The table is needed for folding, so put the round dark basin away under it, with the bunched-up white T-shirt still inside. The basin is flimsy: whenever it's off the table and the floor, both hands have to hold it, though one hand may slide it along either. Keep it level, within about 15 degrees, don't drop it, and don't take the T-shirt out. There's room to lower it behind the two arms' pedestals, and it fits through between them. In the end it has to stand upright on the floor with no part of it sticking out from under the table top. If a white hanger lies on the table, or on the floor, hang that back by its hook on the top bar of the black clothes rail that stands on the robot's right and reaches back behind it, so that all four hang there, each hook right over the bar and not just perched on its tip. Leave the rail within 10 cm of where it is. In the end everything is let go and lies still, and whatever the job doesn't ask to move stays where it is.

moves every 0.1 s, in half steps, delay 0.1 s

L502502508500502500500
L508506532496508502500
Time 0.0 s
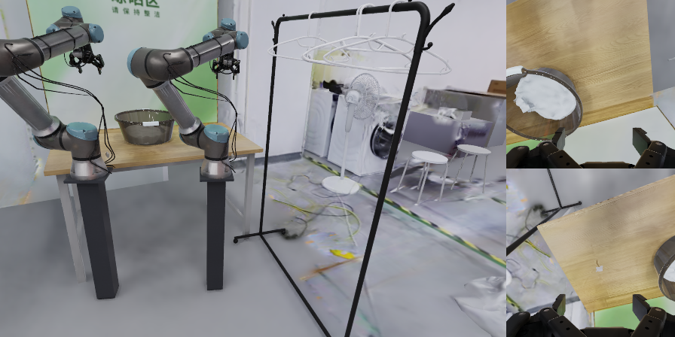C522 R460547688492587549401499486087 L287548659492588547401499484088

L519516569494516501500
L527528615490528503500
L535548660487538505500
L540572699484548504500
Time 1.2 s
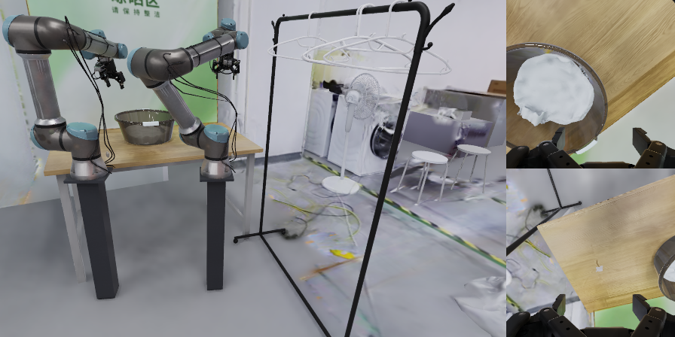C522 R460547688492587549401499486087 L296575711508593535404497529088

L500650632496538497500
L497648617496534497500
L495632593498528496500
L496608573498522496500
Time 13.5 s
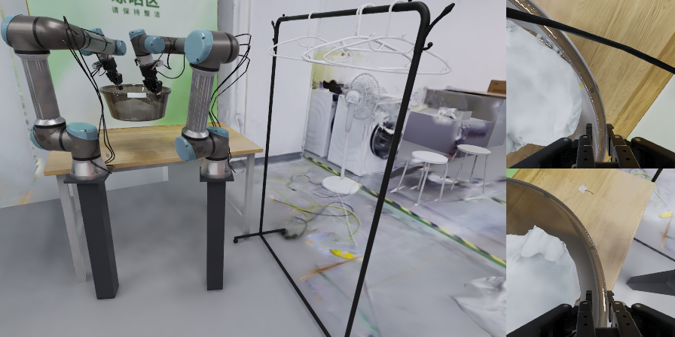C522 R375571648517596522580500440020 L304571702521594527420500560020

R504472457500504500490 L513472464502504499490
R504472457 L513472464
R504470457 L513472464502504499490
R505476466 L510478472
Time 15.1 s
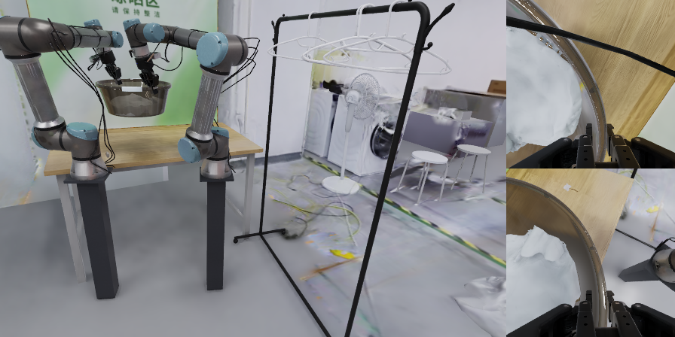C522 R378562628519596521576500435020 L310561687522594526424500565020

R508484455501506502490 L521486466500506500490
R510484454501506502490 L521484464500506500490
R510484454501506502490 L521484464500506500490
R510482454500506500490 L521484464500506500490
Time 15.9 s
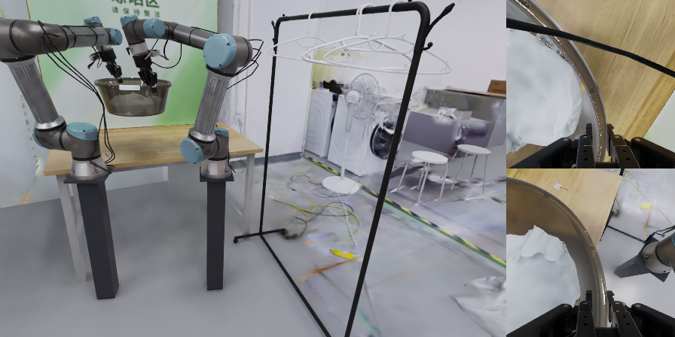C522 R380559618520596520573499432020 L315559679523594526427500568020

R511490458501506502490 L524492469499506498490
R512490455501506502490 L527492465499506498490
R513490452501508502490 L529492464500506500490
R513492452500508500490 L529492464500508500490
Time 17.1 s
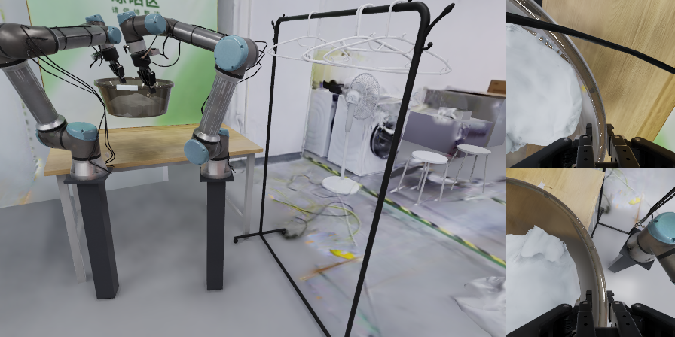C522 R383557603521596519567500426020 L324557669525594524432500574020

R514500454500508500490 L531500465500508500490
R516500453500508500490 L533500464500508500490
R516500453500508500490 L533502464500508500490
R513500464500506500490 L525500471499506498490
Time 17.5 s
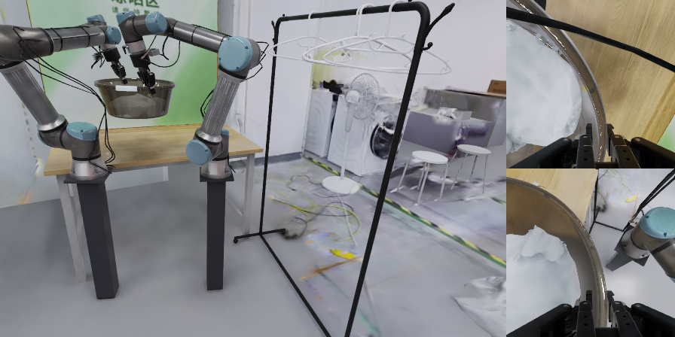C522 R385557597521596518565500424020 L327557665526594523435500576020

R513502464500506500490 L526502473499506498490
R513504464503506501490 L526504473499506498490
R514506458502508499490 L531506470500508500490
R515506456500508500490 L532506467500508500490
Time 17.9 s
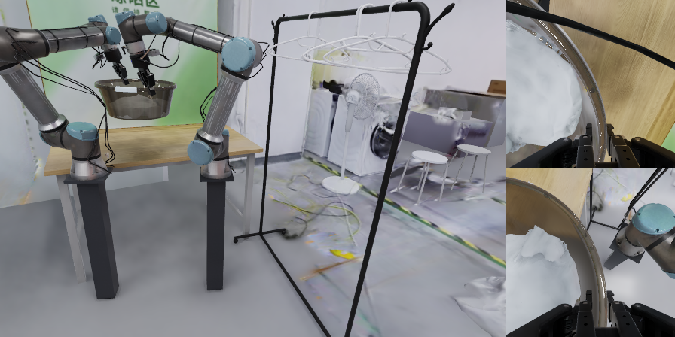C522 R386558593522596517563500422020 L331558662527594522437500577020

R514506454500508500490 L534506466500508500490
R516506453500508500490 L534506466500508500490
R516506453501508502490 L536506465500508500490
R516508453501508502490 L536506465500508500490
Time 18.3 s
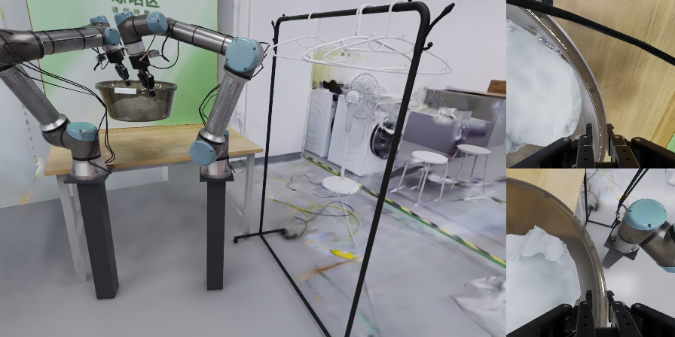C522 R388559587523596517561500420020 L335559659527594521439500579020

R513506464501506502490 L528506472500506500490
R513506466500506500490 L526506473499506498490
R513506464500506500490 L528508472499508498490
R513508461500508500490 L531510470499508498490
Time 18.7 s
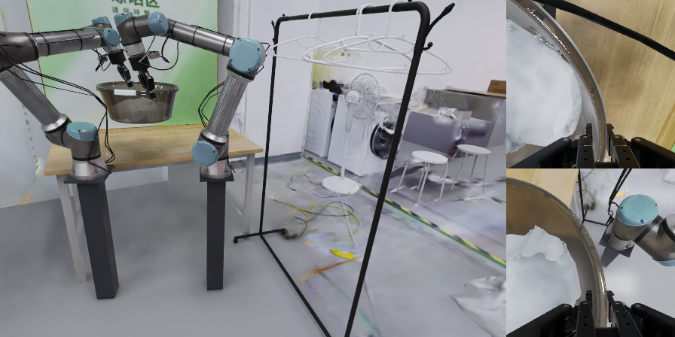C522 R390560582523596516558500419020 L338560655528594520441500581020

R516510458500508500490 L535510468502508499490
R516510458500508500490 L537510467502508499490
R517512455500508500490 L536510465502508499490
R517510455500508500490 L536510465500508500490
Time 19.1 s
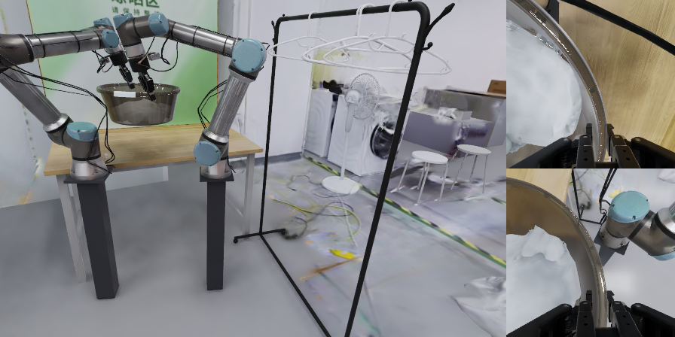C522 R391561577523596515556500417020 L342561652528594520444500583020

R517512455500508500490 L536510465499508498490
R513508466500506500490 L529508473499508498490
R512508467500506500490 L528508472499508498490
R513510466500506500490 L528508472500508500490
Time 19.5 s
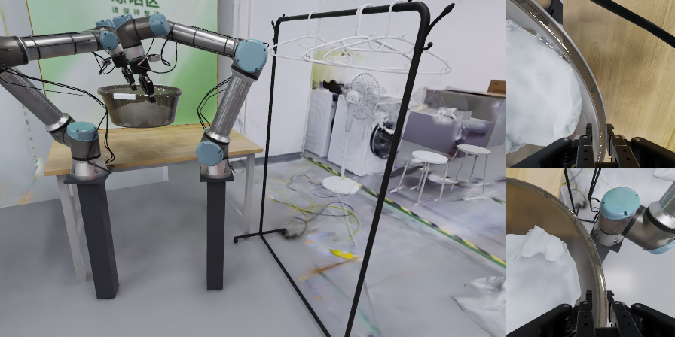C522 R393562572524596515553500415020 L346562648529594519447500585020

R513510461502508499490 L531510470500508500490
R514512458502508499490 L532510467500508500490
R514512458502508499490 L534512466500508500490
R516514458500508500490 L534512466500508500490
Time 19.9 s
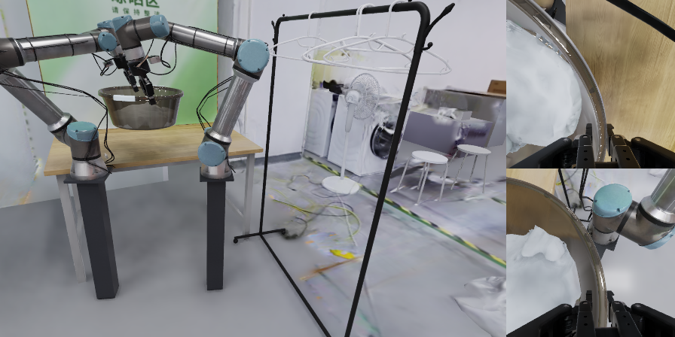C522 R394564568524596514551500414020 L350564645530594518449500586020

R516514458500508500490 L536512465500508500490
R515514456500508500490 L535512463500508500490
R512510467501506502490 L526510473
R512510467501506502490 L526510473
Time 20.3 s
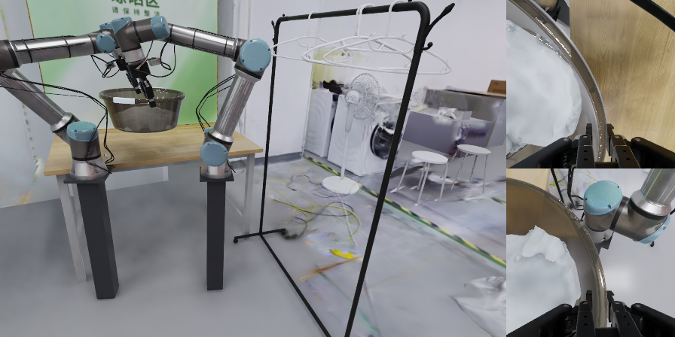C522 R396565562525596513548500412020 L354565641530594517452500588020

R512510467501506502490 L525510471499506498490
R512512462500506500490 L529512469499506498490
R512512459500506500490 L531512465499506498490
R513514457500508500490 L533512464502508499490
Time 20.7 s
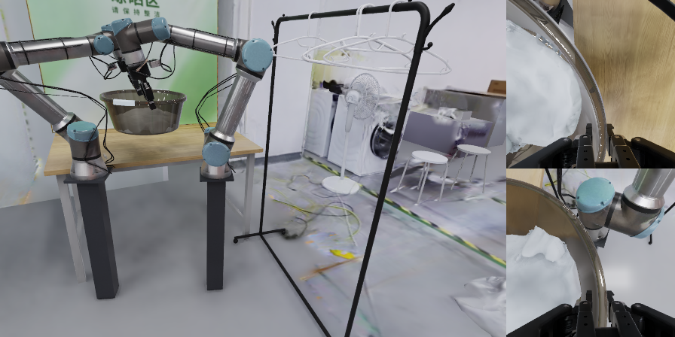C522 R397567558525596513546500411020 L357567638530594516454500589020

R513514457500508500490 L533512464502508499490
R513514457500508500490 L533512464502508499490
R513514457500508500490 L533512464500508500490
R512510467 L525508471
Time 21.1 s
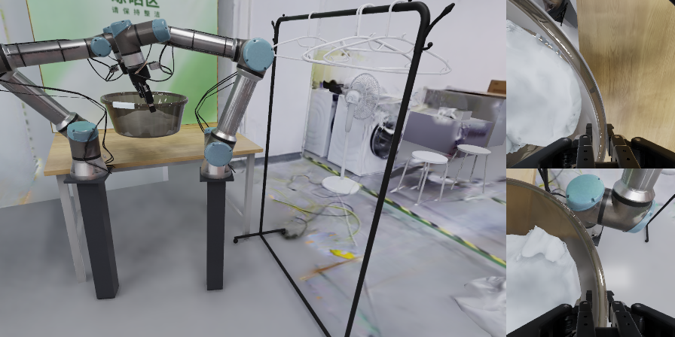C522 R399568553525596512543500410020 L361568634531594515457499590020

R512510467 L525510471
R512512467500504500490 L525510471499504498490
R513512464502504499490 L526512468499506498490
R513514461500506500490 L529512464
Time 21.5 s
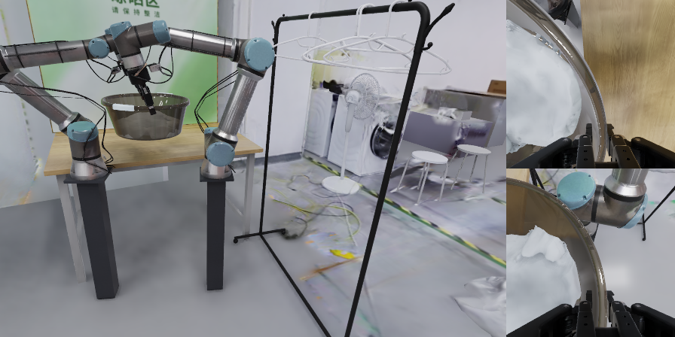C522 R400570549526596511541500409020 L364570630531594514459500591020

R515514460500506500490 L530512463499506498490
R516514458500506500490 L530514463500506500490
R516516458500506500490 L532514463500506500490
R516516458500506500490 L532514463500506500490
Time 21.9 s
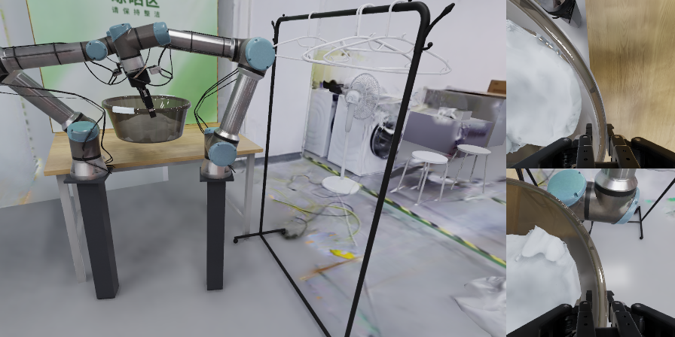C522 R402572544526596511539500408020 L368572626532594514461500592020

R513512468 L525510471
R513512468 L523510470
R513512468500504500490 L523510470499504498490
R515514465 L525512466
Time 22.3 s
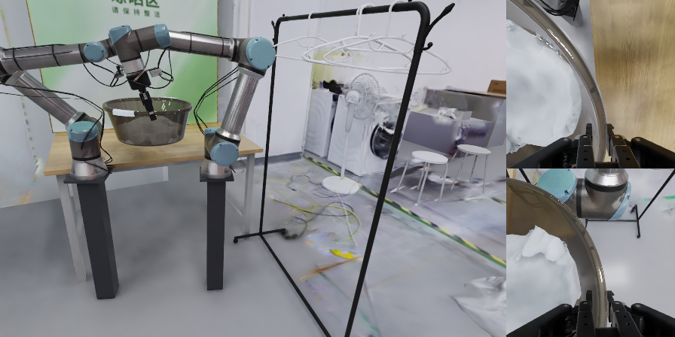C522 R404573539526596510537500407020 L371573622532594513463500593020

R516514462500504500490 L526514464499506498490
R517516459502506499490 L528514463
R517516459 L529514462
R517516459 L529514462500506500490
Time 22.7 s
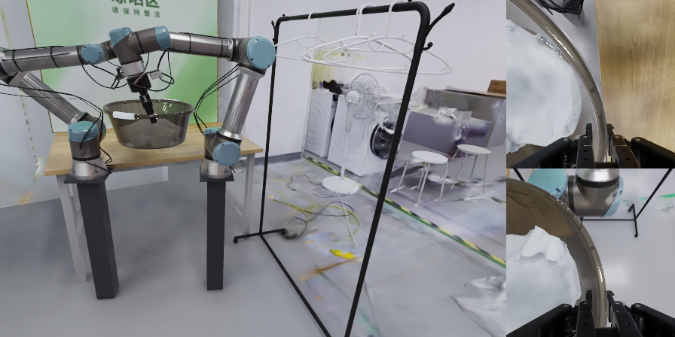C522 R405575535526596510535500406020 L374575618532594512464500593020

R517516459500504500490 L529514462
R514512470 L523512470
R515514469 L522512468
R515514469500504500490 L522512468
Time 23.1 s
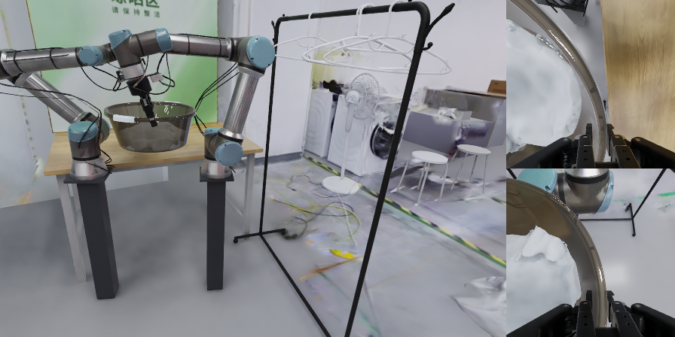C522 R407577530527596510534500406020 L378577614532594512466500594020

R518516466 L522514465499502498490
R519516463 L523516463
R521518462 L525516462499504498490
R521518462 L527516461
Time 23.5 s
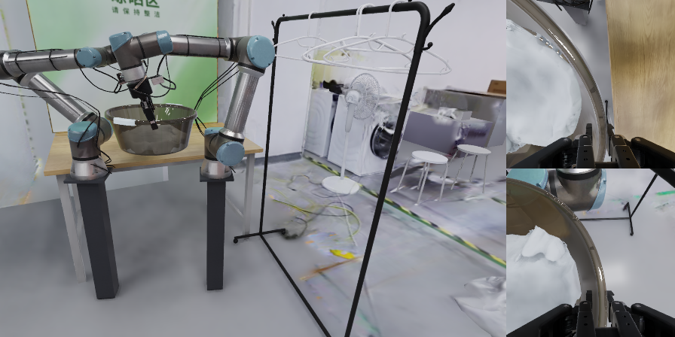C522 R409579526527596509533500406020 L380579610532594512467500594020

R521518462 L527516461
R522518461500502500490 L527516461
R516514471 L520512469
R518514470 L520514469
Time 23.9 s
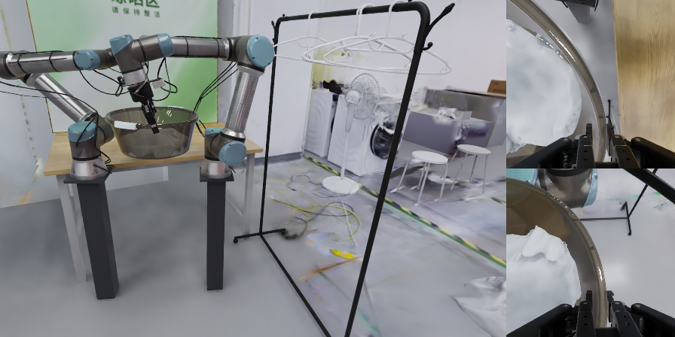C522 R411581521527596509532500405020 L384581606533594511468500595020

R519516472 L520514469
R522518468 L521516466
R522520465 L521518464
R524520465 L522518461
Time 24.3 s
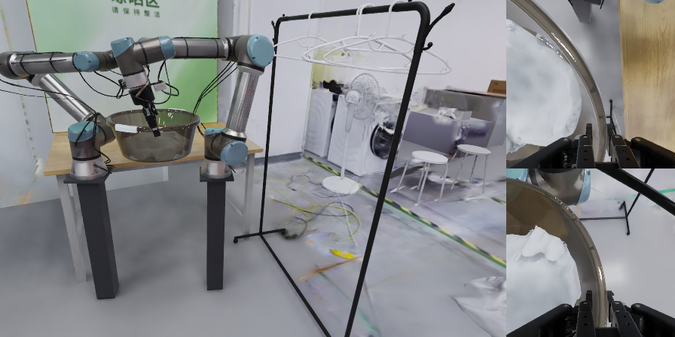C522 R413583517527596509532500405020 L386583602533594511468500595020

R526520464 L524518460
R526520464 L524518460
R526520464 L524518460
R522516473 L518514470
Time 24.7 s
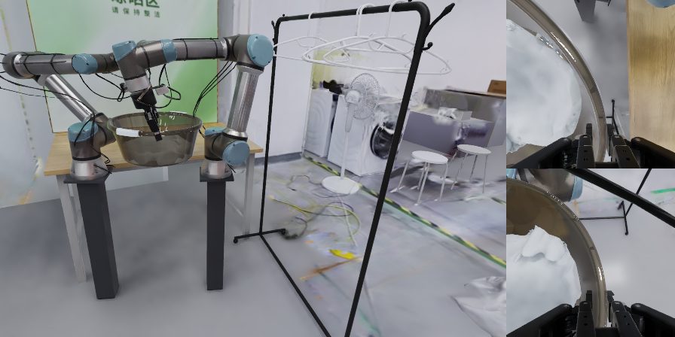C522 R416585513527596509532500405020 L389585598533594511468500595020

R522516473 L518516470
R524518473 L517516468
R526520473502498499490 L518518466500498500490
R529522469 L520520465
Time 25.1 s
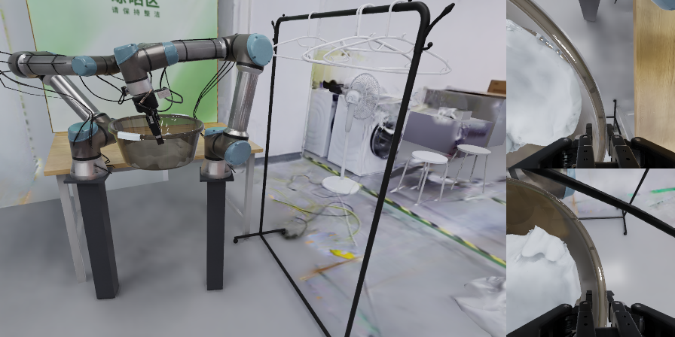C522 R419587509526596509532500405020 L391587594533594511468500595020

R531522468 L519522463
R531522468500496500490 L519522463
R531522468 L519522463500496500490
R531522468 L519524463
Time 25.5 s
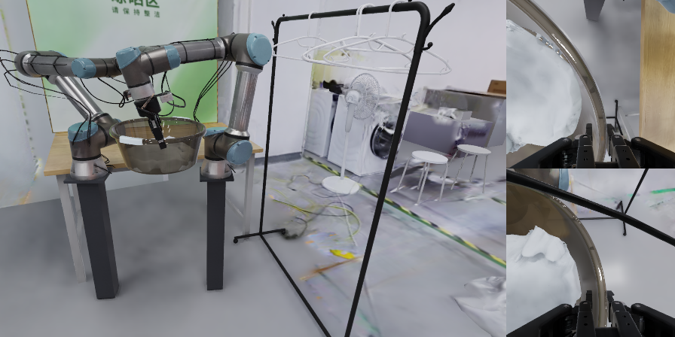C522 R422590506526596509533500406020 L393590590533594512467500594020

R525518475 L515518469
R526518477500496500490 L514518470
R526518477 L514518470500496500490
R528520476 L514520467
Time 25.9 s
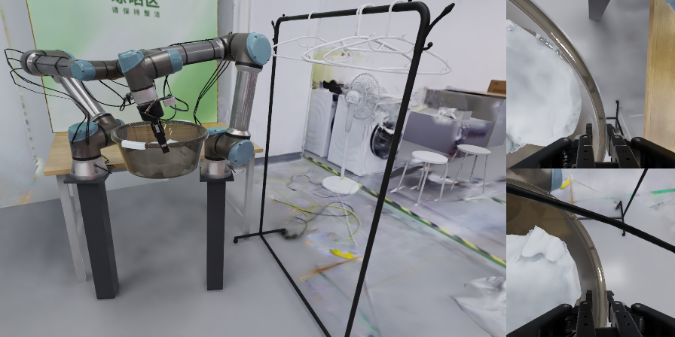C522 R425593502526596509534500406020 L395592586532594512466500594020

R532522474502494499490 L516522466500494500490
R533524473 L515524465
R533524473502494499490 L515524465
R533524473 L515524465500494500490
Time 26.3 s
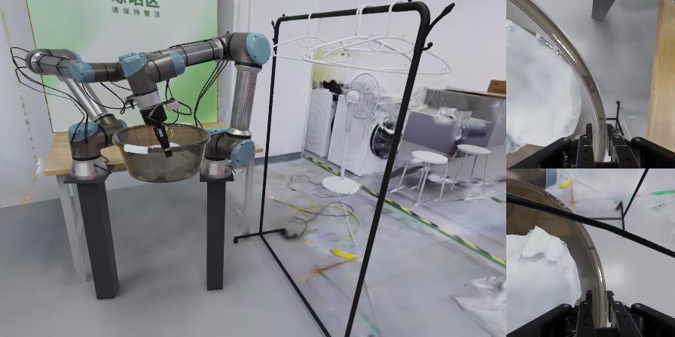C522 R428595499526596510536500407020 L397595582532594513464500593020

R533524473500494500490 L515524465
R527518479 L512518471
R528520481 L512520471500494500490
R528520481500494500490 L512520471
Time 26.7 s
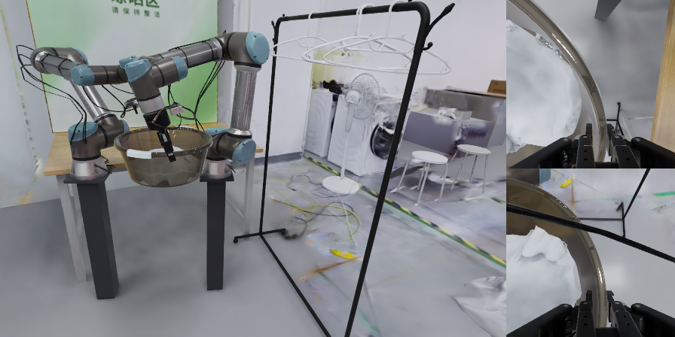C522 R432598496526596511538500408020 L399598578532594514462500592020

R533522480500494500490 L511522469500494500490
R534524479500492500490 L512524467499492498490
R534526479500492500490 L512526467499492498490
R536526479500492500490 L513526464499492498490
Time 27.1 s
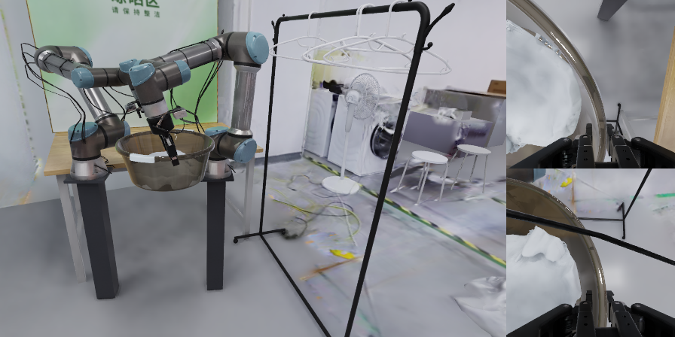C522 R435601493525596511541500409020 L400600575532594515459499591020

R535526477500492500490 L513526464500492500490
R535526477500492500490 L513526464500492500490
R527520483 L510518472
R527522483 L510520472
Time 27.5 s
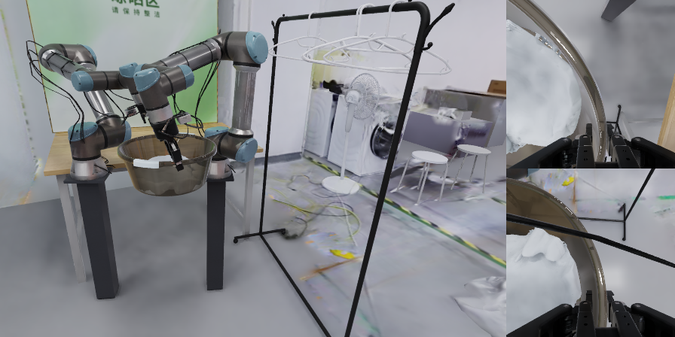C522 R440604490525596512544500410020 L401604571531594516456500590020

R528522485502494499490 L510520472500494500490
R532526483502494499490 L511524469500494500490
R534528484502492499490 L510526468497492499490
R536528483500492500490 L509528466497492499490
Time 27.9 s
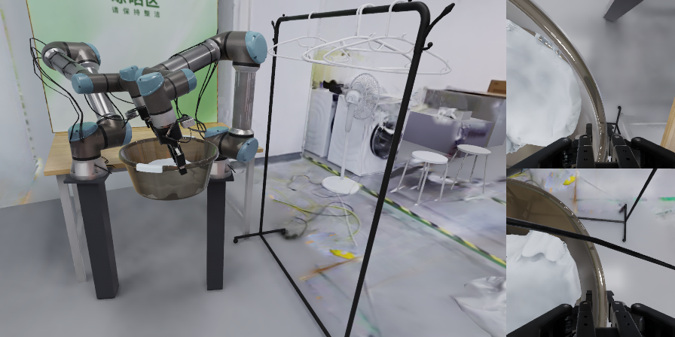C522 R443606488525596513546500411020 L403606568531594517454499589020

R536530483500490500490 L509528466497490499490
R536530483500490500490 L509528466500490500490
R536530483500490500490 L511528465500490500490
R529522487502494499490 L508522473500494500490
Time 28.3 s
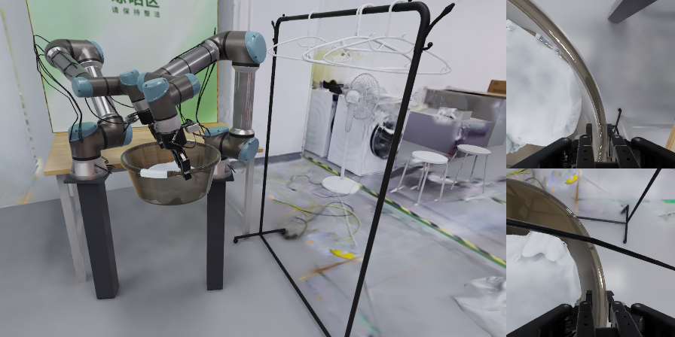C522 R447610486524596514549500413020 L404610564530594517451500587020

R527522488500494500490 L508522473500494500490
R527524488500492500490 L508524473500492500490
R530528489500492500490 L506526469500492500490
R534530487502490499490 L507530467500490500490
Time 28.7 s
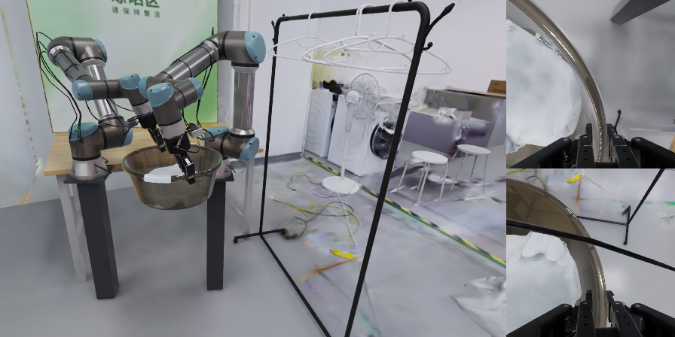C522 R450613484524596515552500415020 L404613561529594519448499585020

R534532487502490499490 L507530467499490498490
R535532486502490499490 L509532466499490498490
R536532487500490500490 L509532466499490498490
R536534487500490500490 L509532466500490500490
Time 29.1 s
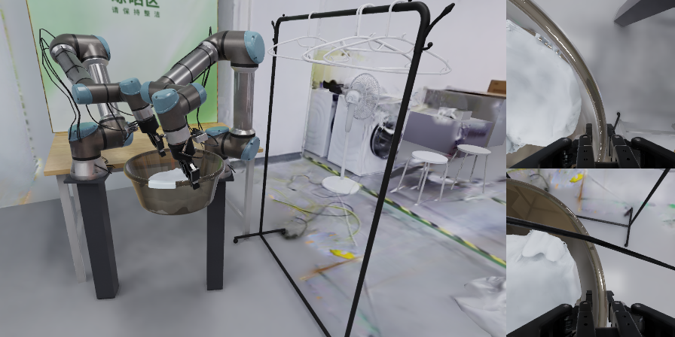C522 R454617482523596516556500417020 L405617557529594520444500583020

R527526490500492500490 L507524474500492500490
R527526490500492500490 L507524474500492500490
R526528493500492500490 L506526472500492500490
R528530492500492500490 L505530470499492498490
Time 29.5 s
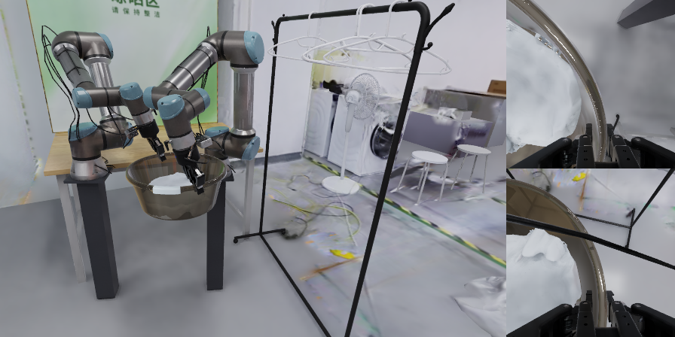C522 R458620481522596517559500419020 L406620553528594521441499581020

R529534491500490500490 L506532469499490498490
R532536492500490500490 L505534468499490498490
R532536492502490499490 L505534468498490501490
R532538492502490499490 L505534468498490501490
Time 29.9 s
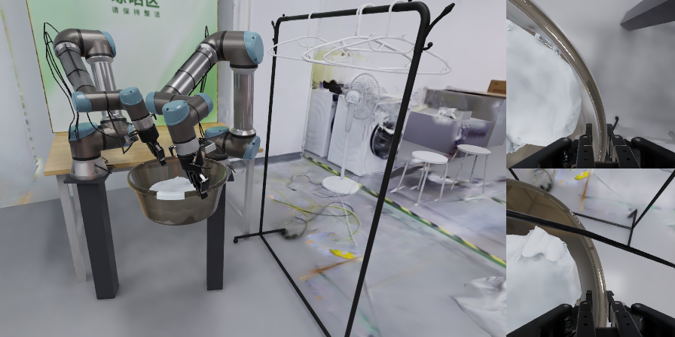C522 R461624480522596517562500421020 L407624550527594522438500578020

R534538491502490499490 L507536467498490501490
R526528493500492500490 L504528473500492500490
R524530494500492500490 L504528473500492500490
R525530496500492500490 L502530474500492500490
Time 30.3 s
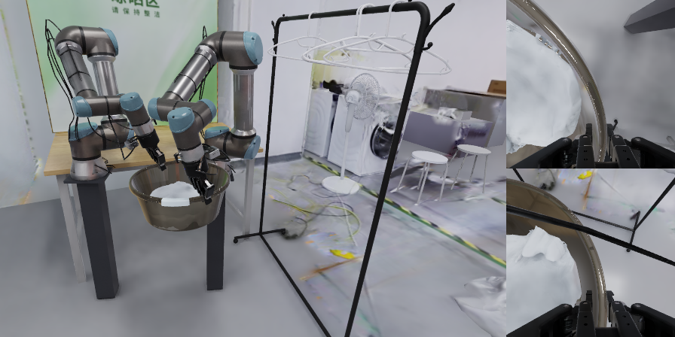C522 R465628479521596518565500424020 L407628547526594523435500576020

R525534496500490500490 L504532473500492500490
R527538495500490500490 L503536471499490498490
R528540497500490500490 L503538471499490498490
R528540497500490500490 L502538470499490498490
